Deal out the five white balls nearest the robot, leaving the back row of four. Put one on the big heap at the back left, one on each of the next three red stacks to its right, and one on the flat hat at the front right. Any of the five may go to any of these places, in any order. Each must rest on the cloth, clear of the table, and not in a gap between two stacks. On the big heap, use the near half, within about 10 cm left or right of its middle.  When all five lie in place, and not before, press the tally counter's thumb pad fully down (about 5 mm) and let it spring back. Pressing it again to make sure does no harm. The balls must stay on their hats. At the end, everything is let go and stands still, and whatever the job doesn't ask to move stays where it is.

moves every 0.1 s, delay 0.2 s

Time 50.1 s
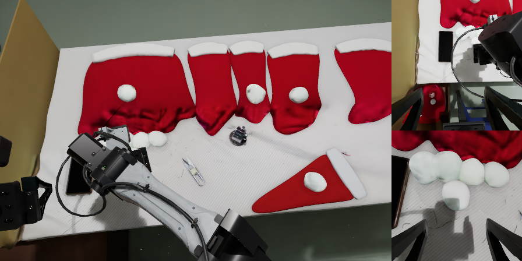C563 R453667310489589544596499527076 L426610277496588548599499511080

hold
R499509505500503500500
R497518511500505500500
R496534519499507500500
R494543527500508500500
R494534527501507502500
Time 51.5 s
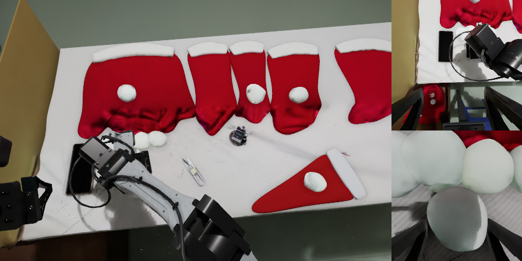C563 R451687316493590543598498520074 L426610277496588548599499511080

R500494512502502502491
R500494512502501502491
R502495510502501501491
R501497507501501500491
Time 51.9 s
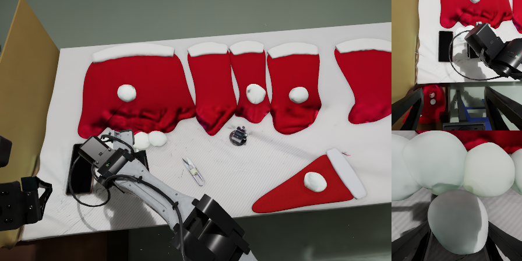C563 R450686317492590544598499519061 L426610277496588548599499511080

R500498503501500500491
R500499500500500500491
R501501498500500499491
R501501498500500499491
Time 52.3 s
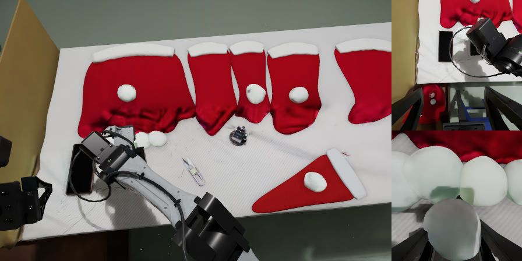C563 R450685320492589545598500518047 L426610277496588548599499511080

R501501498500500499491
R501501498499499500495
R501501498499499500495
R501501498499499500495
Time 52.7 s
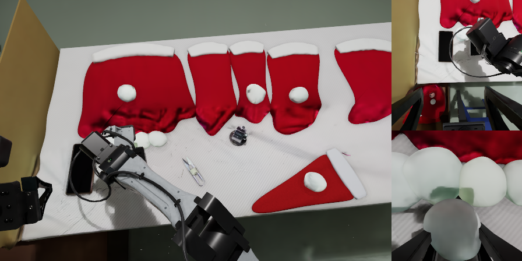C563 R450685320492589545598500518043 L426610277496588548599499511080

R501501498499499500506
R501501498
hold
R499498499
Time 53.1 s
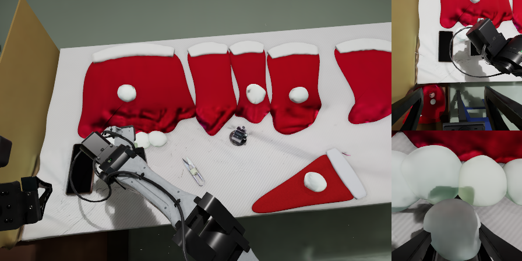C563 R451686320493589545598499518043 L426610277496588548599499511080

R499498499
R499497499
R499497499
R499496499
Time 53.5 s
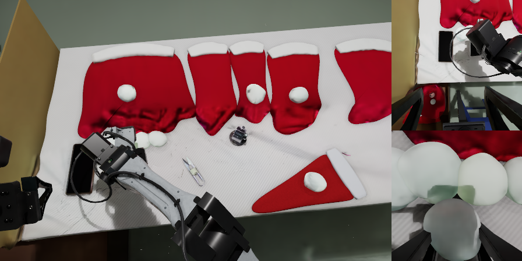C563 R451686319493589545598499519043 L426610277496588548599499511080

R499496499
R499496499
R499496500
R499496500
R499497500
R499497501
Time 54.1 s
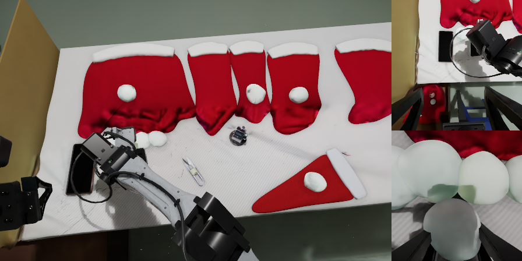C563 R451686319492589544598499519043 L426610277496588548599499511080

R500497501
R500497501
R500497501
R500498501
R500498501
R500498501
R500498501
R500498501
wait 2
R501489501
R503479501
R507457503
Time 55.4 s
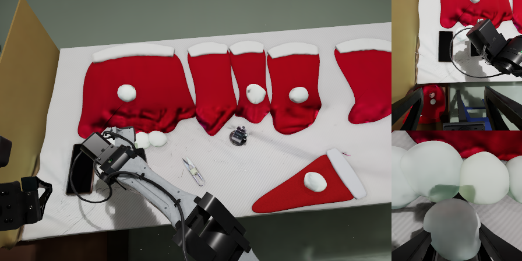C563 R451686319492589544598499519043 L426610277496588548599499511080

R507437508502501502500
R515428521504501504500
R523430530506500506500
R540454541504500504500
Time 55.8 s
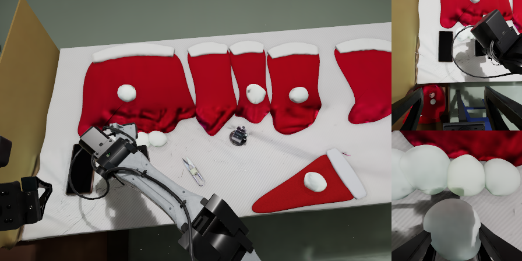C563 R456673319495591542598496518043 L426610277496588548599499511080

R551477548502499502500
R557497550
R559510548499496498500
R556514545499495498500
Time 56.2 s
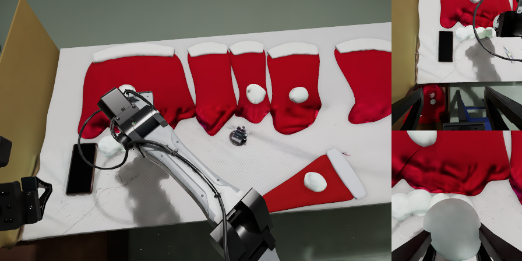C563 R472658336492587548599501514043 L426610277496588548599499511080

R554511544499494499500
R553507545499494500500
R552508547500494500500
R548519549500494500500
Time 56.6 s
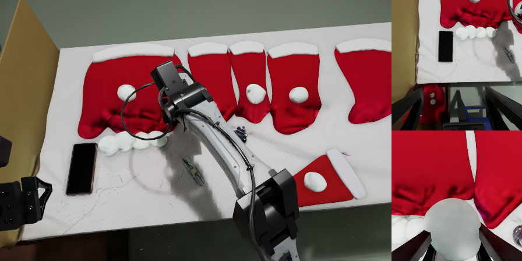C563 R495660351494588547599500514043 L426610277496588548599499511080

R545542545497494499500
R533563533494494498500
R522570523494495499500
R508558515496495500500
